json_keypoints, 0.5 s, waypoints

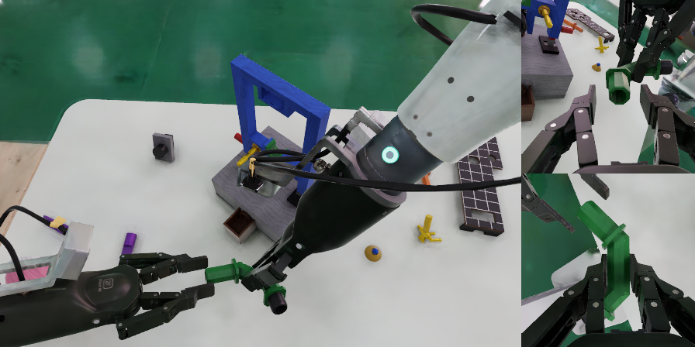R 331 21 183, -24 52 -82, 76 -42 -50, 22. L 328 94 190, 26 -93 -25, -82 -35 45, 46. Camera 238 -3 651, 49 4 -87, 2 -100 -3
{"right": {"points": [359.7, -42.2, 281.3, 314.9, 29.5, 193.6, 346.7, 11.7, 172.9]}, "left": {"points": [296.6, 205.4, 219.5, 301.4, 82.0, 204.6, 355.3, 105.1, 175.1]}}

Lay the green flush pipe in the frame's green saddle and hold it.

{"right": {"points": [360.0, -42.1, 281.2, 320.3, 26.7, 190.2, 341.9, 14.6, 176.1]}, "left": {"points": [296.9, 201.0, 218.5, 316.4, 84.0, 195.4, 340.6, 94.4, 182.1]}}
